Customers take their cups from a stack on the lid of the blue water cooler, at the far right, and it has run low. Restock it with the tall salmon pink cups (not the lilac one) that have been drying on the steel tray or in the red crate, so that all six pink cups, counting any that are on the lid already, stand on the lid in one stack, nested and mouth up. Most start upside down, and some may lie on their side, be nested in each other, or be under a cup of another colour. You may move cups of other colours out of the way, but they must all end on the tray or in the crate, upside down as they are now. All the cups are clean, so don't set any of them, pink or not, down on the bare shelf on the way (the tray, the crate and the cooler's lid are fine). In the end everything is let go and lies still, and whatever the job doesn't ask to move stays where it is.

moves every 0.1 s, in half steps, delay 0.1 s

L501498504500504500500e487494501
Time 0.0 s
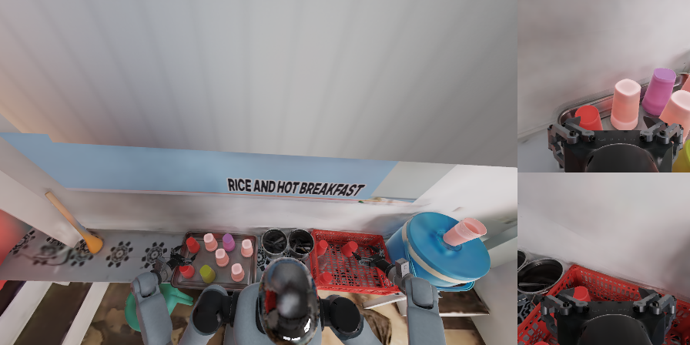C549 R640754341473558577594501533103e629717201 L412789353537559572589500454102e426760222

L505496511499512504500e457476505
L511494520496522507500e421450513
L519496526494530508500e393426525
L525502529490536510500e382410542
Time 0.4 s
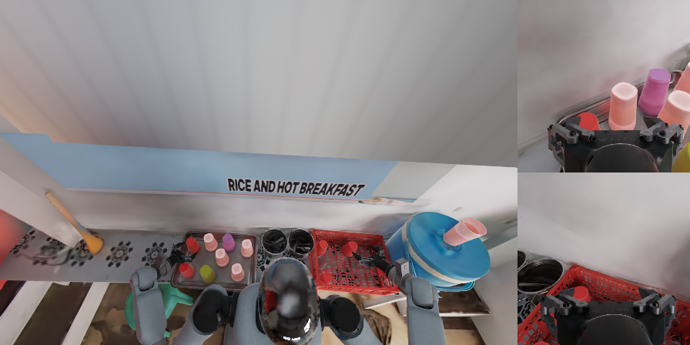C549 R640754341473558577594501533103e629717201 L414788357543560567583502444102e416753225

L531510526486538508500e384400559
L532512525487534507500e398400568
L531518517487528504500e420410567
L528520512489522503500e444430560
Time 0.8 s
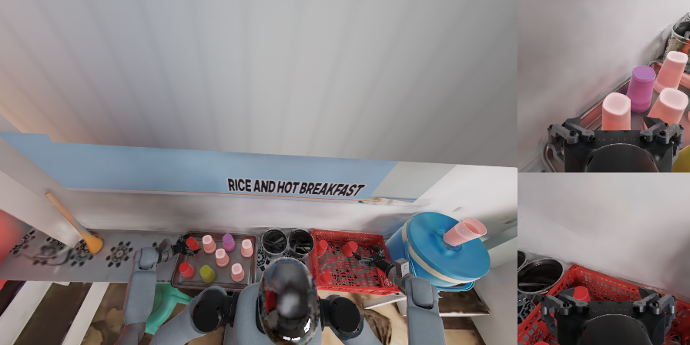C549 R640754341473558577594501533103e629717201 L421788362555567549566501425102e394735236

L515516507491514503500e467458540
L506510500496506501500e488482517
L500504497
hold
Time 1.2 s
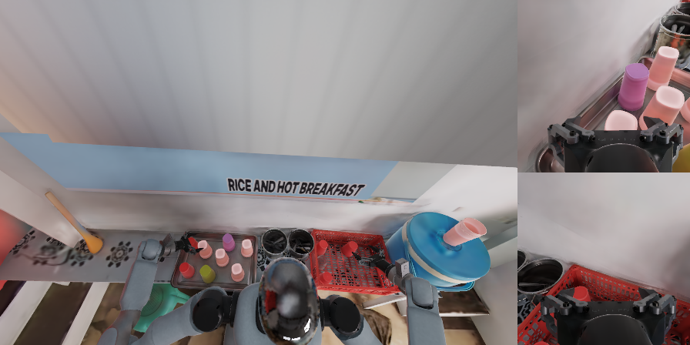C549 R640754341473558577594501533103e629717201 L424790364558570541559498419102e387726244

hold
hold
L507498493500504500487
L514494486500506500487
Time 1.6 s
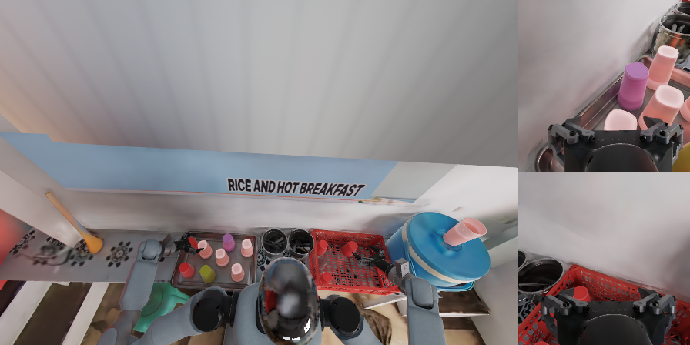C549 R640754341473558577594501533103e629717201 L424790363558570541559498419100e387726244

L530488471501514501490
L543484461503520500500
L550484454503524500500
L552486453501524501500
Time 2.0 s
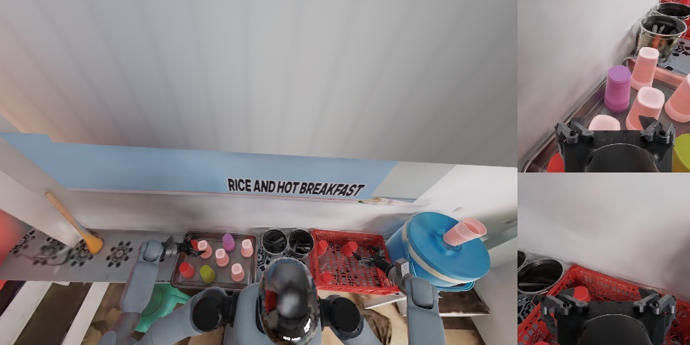C549 R640754341473558577594501533103e629717201 L431788357563570535549499413089e388725242

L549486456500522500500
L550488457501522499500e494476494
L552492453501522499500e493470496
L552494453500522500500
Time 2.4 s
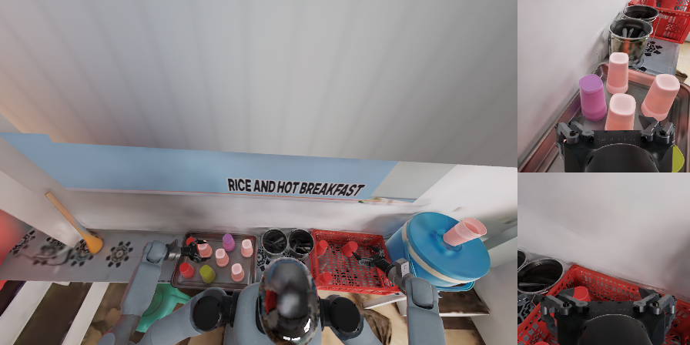C549 R640754341473558577594501533103e629717201 L440786347568569525535499406089e388723240

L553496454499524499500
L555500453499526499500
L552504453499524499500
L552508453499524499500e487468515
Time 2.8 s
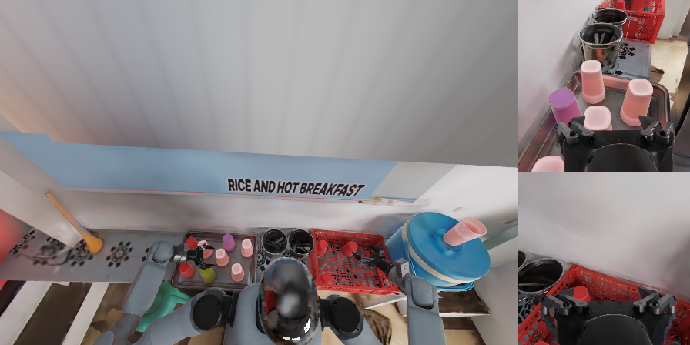C549 R640754341473558577594501533103e629717201 L451785338572568513519499402089e387719241

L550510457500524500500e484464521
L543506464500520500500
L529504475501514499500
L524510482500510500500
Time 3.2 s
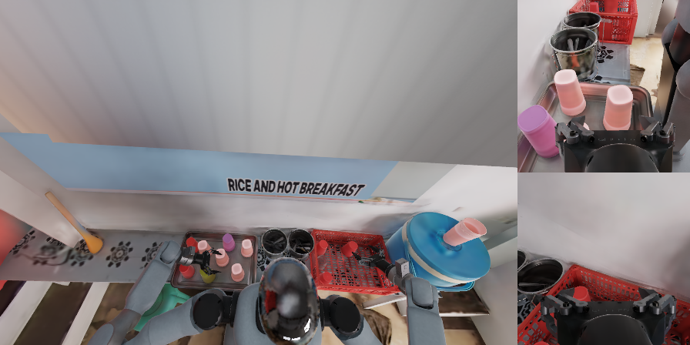C549 R640754341473558577594501533103e629717201 L460787330573568502504498400089e384715244

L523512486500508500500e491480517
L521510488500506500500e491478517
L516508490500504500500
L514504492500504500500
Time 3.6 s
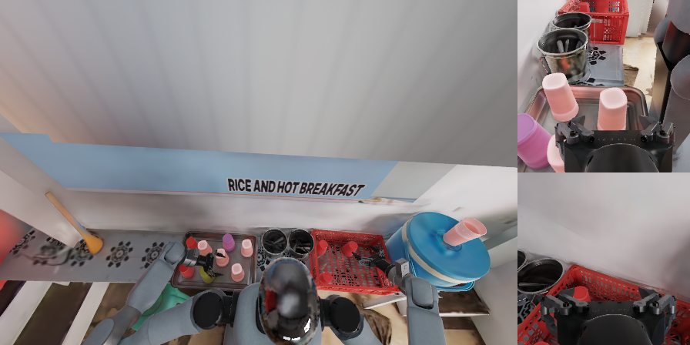C549 R640754341473558577594501533103e629717201 L464789328574568498499498400089e383712247

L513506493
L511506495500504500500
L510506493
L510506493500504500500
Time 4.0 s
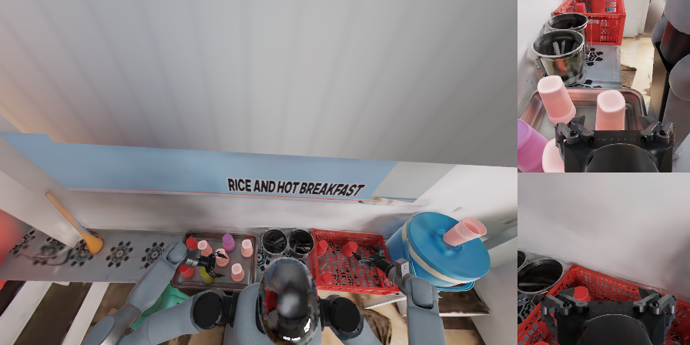C549 R640754341473558577594501533103e629717201 L466790326574568497497498400089e383711248

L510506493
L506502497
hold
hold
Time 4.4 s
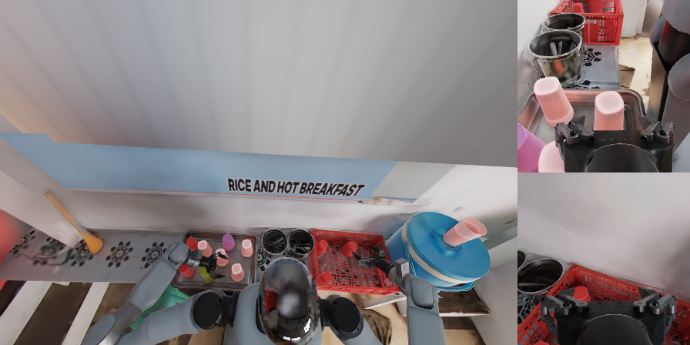C549 R640754341473558577594501533103e629717201 L467790326574567496496498400089e382711250

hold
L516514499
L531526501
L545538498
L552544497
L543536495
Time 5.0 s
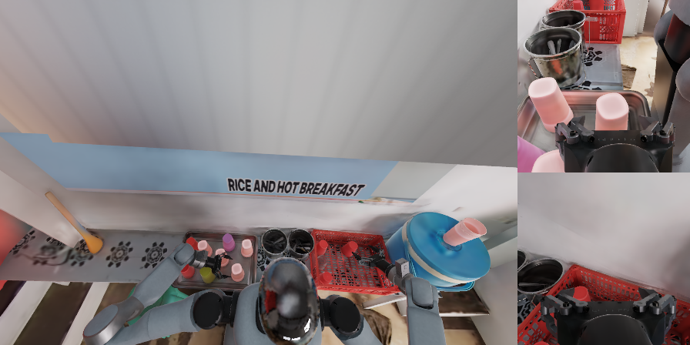C549 R640754341473558577594501533103e629717201 L474797326574568496496499400089e380709256

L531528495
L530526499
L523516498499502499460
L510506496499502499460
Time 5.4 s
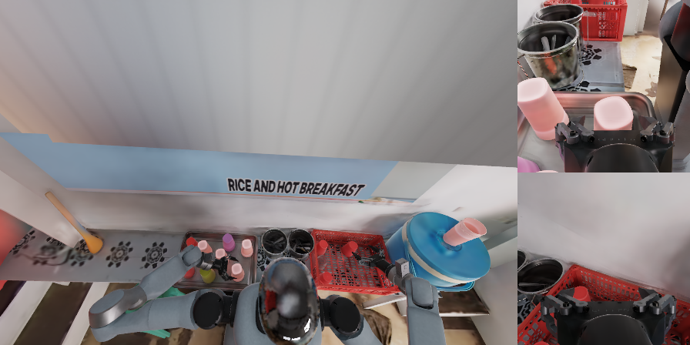C549 R640754341473558577594501533103e629717201 L481803326574568495495498400084e379706266

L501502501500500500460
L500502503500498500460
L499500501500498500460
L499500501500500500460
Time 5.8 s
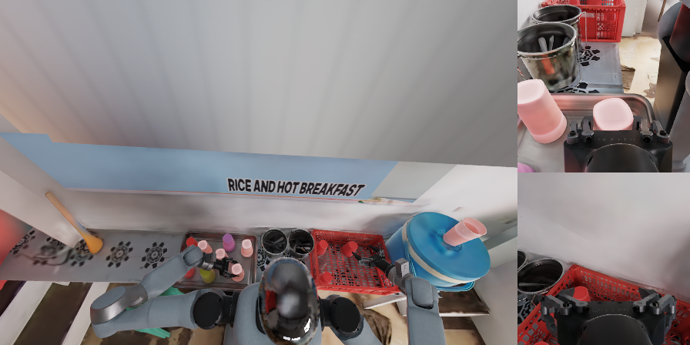C549 R640754341473558577594501533103e629717201 L482803326574567495495498400058e379706268

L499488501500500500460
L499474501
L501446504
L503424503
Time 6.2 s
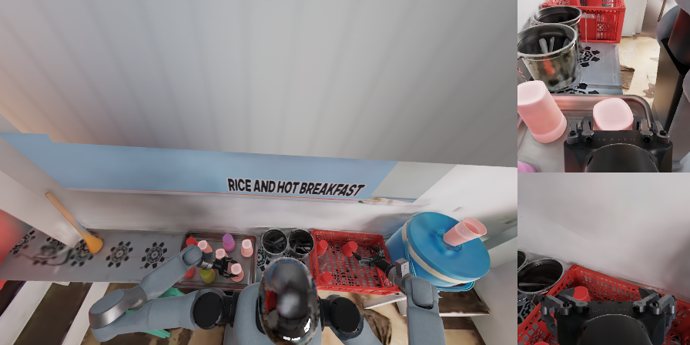C549 R640754341473558577594501533103e629717201 L481800325573568494495497400058e379707264

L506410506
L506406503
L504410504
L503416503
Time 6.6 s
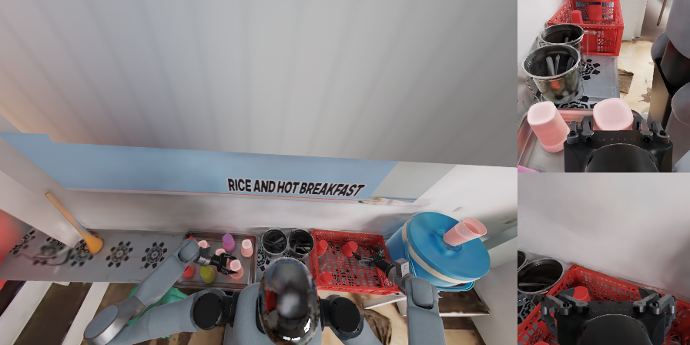C549 R640754341473558577594501533103e629717201 L481782325574567494495497400058e381711255

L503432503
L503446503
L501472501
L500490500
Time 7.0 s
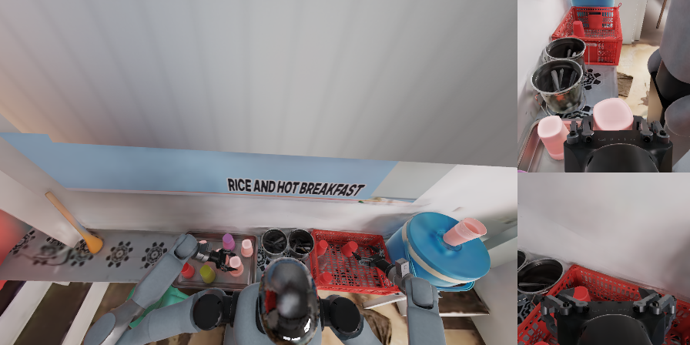C549 R640754341473558577594501533103e629717201 L482771326574567494495497400058e382713252

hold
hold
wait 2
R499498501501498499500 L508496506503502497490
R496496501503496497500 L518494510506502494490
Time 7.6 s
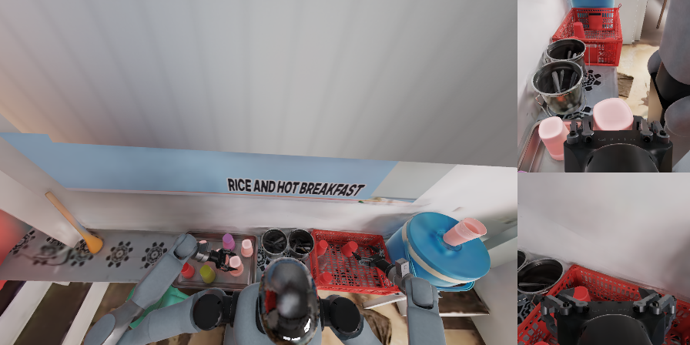C549 R640754341473558577594500533103e629716201 L482769326574567495495498400058e382714252

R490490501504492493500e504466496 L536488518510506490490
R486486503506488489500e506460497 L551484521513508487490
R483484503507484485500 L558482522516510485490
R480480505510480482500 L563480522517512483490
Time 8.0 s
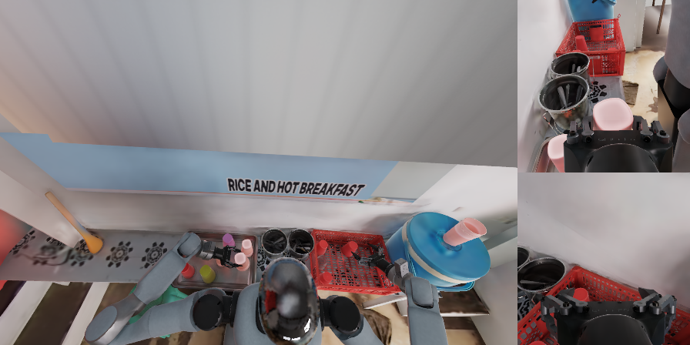C549 R638752342471557577592493539103e630712200 L490767330579561497491507401058e380712258

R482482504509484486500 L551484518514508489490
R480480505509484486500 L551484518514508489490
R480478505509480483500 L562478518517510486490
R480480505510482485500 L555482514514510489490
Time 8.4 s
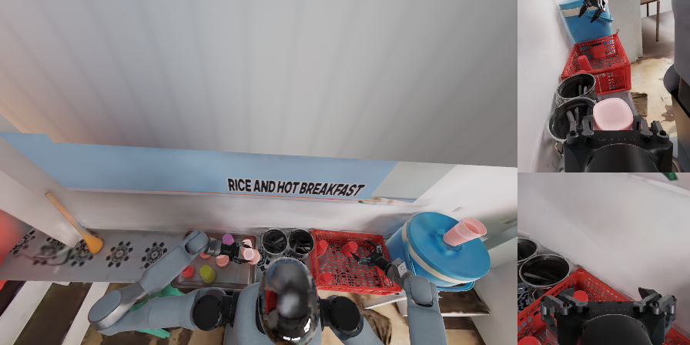C549 R635748343468555577586482548103e630712201 L500763334584554499487519403058e379708267

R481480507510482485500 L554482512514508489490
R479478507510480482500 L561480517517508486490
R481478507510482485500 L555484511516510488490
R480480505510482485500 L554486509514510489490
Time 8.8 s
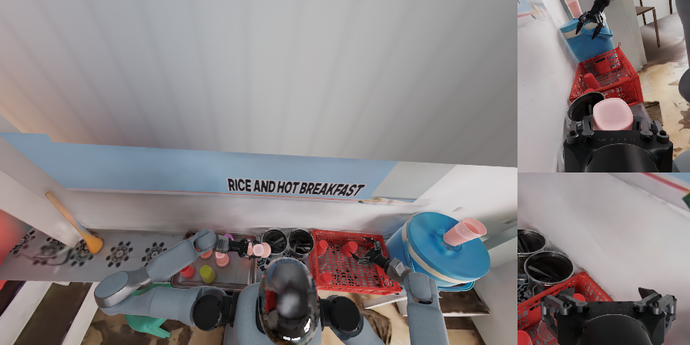C549 R630744344464554576574467558103e632712202 L514758339589545500483534408058e379701283

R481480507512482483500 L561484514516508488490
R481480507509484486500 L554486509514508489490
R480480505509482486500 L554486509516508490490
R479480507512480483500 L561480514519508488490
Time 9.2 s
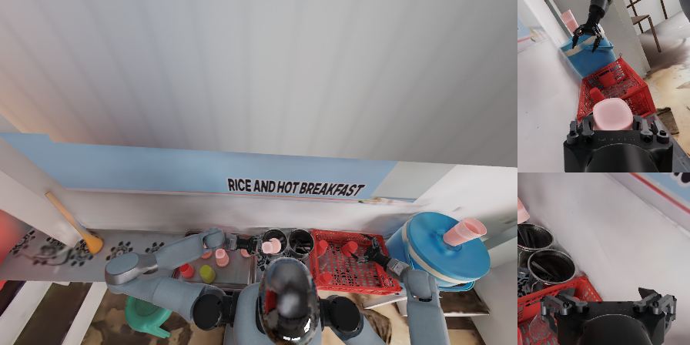C549 R627740345460553575563456564103e634713204 L526754341593537500481547414058e382695298

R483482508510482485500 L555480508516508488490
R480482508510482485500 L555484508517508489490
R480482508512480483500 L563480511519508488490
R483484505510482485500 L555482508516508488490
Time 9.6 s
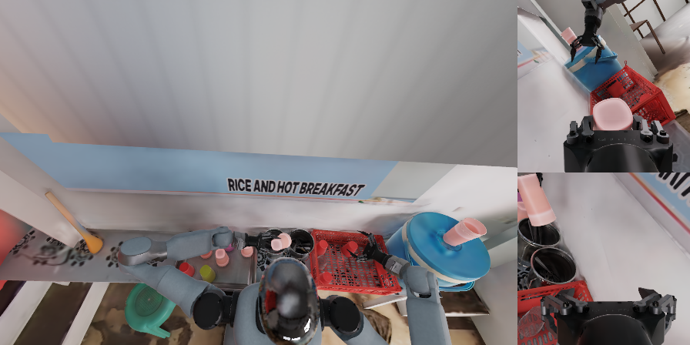C549 R623737347456552573548444568103e636713206 L539750344596529499481560422058e389691313

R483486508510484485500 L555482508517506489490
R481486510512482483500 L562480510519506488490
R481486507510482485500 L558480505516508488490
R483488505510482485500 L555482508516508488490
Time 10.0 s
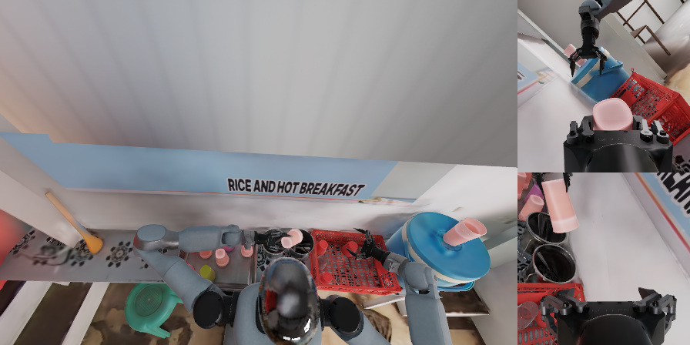C549 R620734348453552572534436568103e638714209 L550746345598522497483570431058e396691324

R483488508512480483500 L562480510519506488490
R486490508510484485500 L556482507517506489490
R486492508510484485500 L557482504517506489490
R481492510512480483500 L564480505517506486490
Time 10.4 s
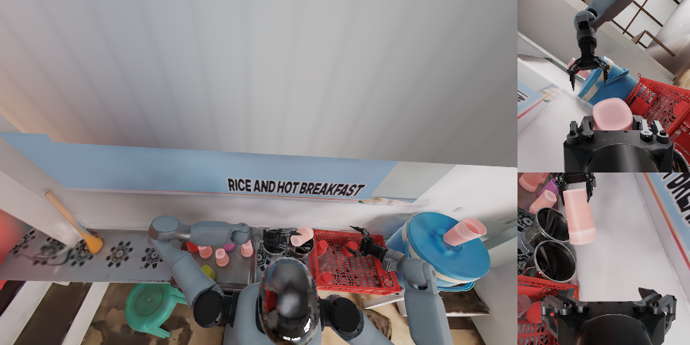C549 R616732350450552569516427566103e641715212 L563742346599513494486581442058e406693336

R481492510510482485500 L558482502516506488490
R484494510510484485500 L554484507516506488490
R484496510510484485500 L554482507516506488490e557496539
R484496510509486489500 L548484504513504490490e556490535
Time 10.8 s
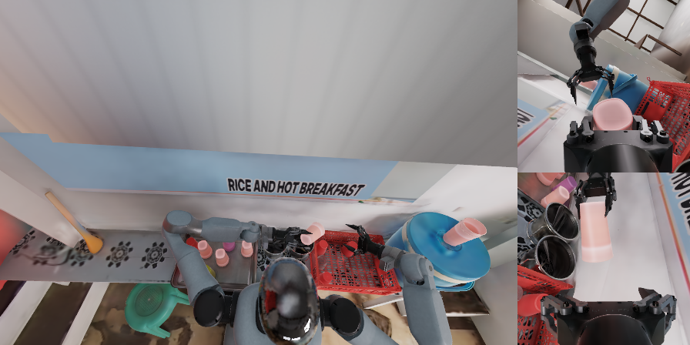C549 R613731351448553567501422562103e644715215 L574738347599505491491587452058e415696344

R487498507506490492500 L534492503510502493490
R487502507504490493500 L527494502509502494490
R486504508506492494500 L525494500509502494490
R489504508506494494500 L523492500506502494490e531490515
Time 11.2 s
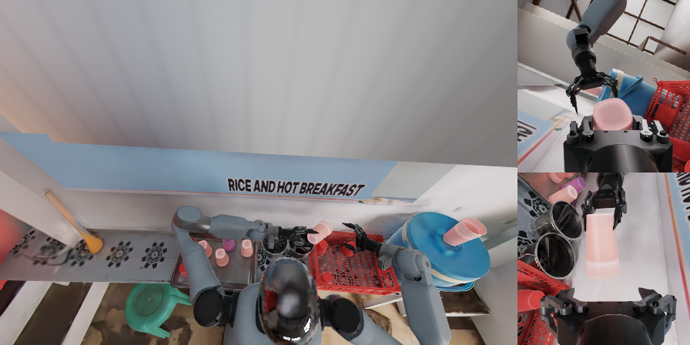C549 R610730353446553565489419558103e646715219 L582735347599500488495592461058e424695350

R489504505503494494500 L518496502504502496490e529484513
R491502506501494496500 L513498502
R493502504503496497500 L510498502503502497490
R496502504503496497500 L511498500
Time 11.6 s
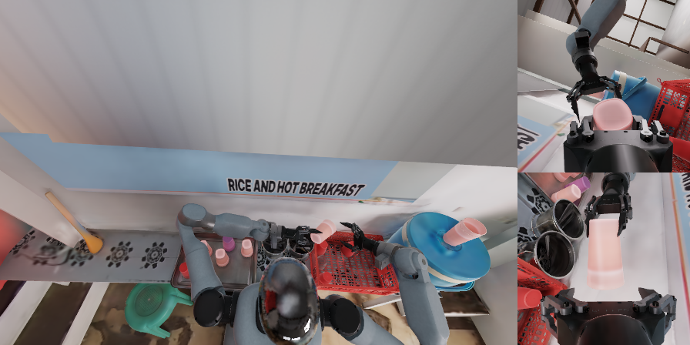C549 R609731355445554564485418555103e647715220 L586734347599498487498593464058e429693352

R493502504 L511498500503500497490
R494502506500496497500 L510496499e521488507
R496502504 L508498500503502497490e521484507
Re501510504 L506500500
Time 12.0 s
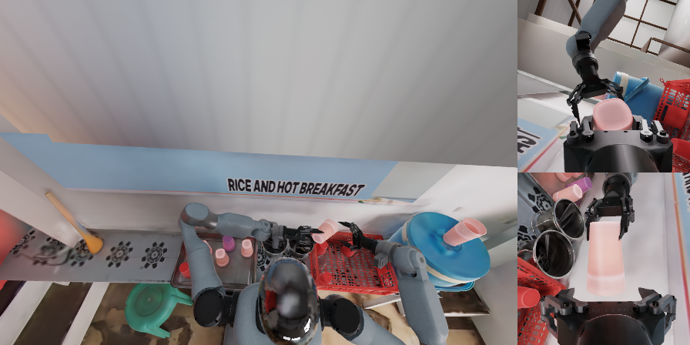C549 R608731356445554563482418554103e648715221 L588733347599496486499594465058e432693353

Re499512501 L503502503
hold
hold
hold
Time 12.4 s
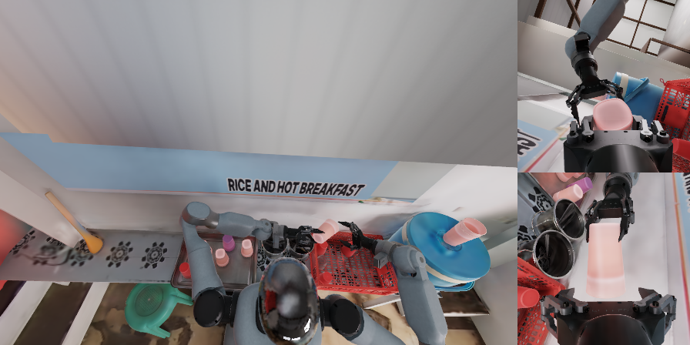C549 R607731356444554563482418554103e649715222 L588733347599496486499594466058e433692353

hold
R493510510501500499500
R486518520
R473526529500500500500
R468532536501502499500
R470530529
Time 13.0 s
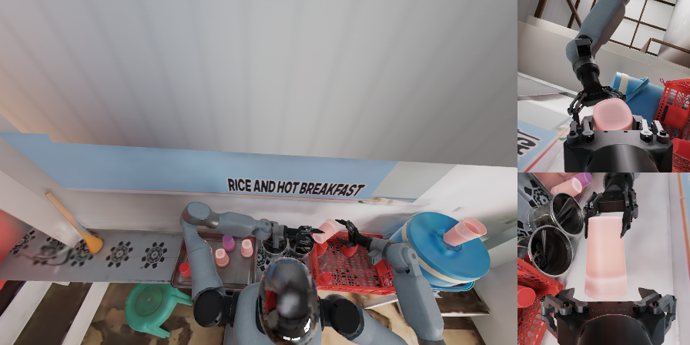C549 R605735361446554565481417553103e650715225 L588733347599496486499594466058e433692354

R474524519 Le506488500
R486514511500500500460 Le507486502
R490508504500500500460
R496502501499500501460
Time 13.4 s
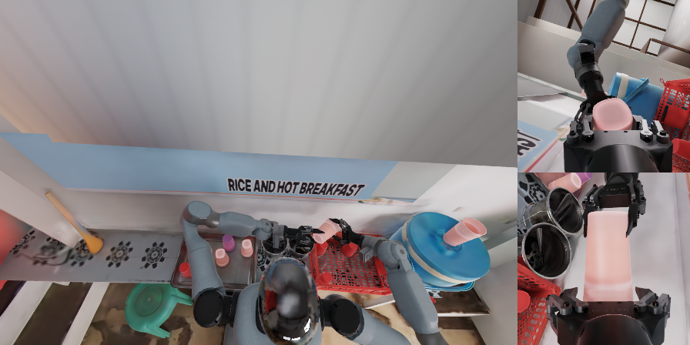C549 R601739365447554565481417553085e652713228 L588733347599496485499594466058e434690354

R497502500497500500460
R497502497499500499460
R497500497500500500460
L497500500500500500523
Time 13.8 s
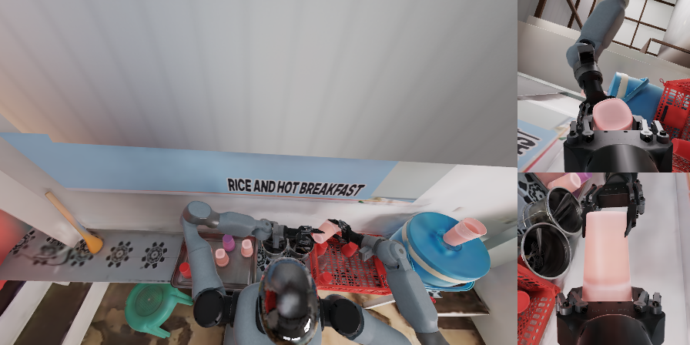C549 R601739365447554565481418553076e653713229 L588733347599496486499594466058e434690354

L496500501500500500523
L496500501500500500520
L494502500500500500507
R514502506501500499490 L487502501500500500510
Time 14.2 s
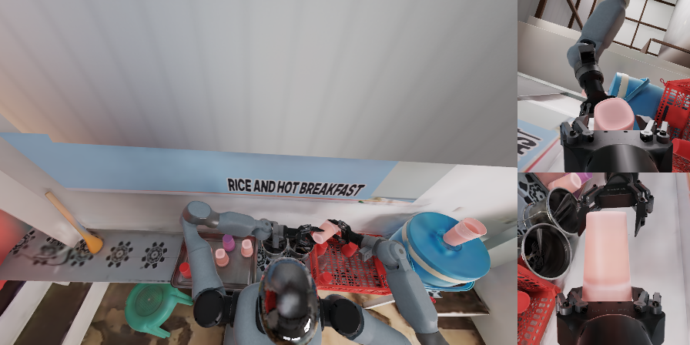C549 R601739365447554565481418553076e653713229 L588733347599495486500594466080e433690353

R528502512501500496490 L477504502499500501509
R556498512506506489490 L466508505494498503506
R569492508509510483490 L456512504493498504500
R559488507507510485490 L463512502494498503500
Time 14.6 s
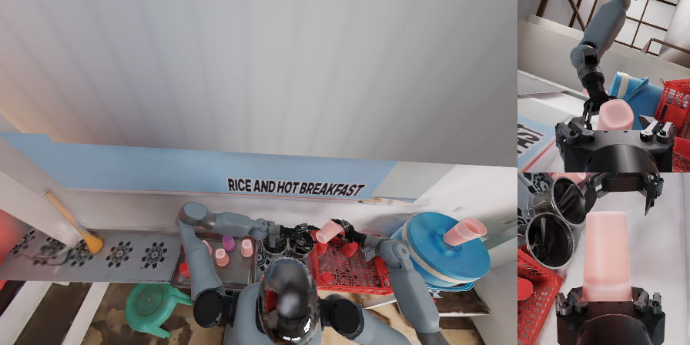C549 R608740366451556567477418552076e652713228 L583734348599496486499593464088e429690351

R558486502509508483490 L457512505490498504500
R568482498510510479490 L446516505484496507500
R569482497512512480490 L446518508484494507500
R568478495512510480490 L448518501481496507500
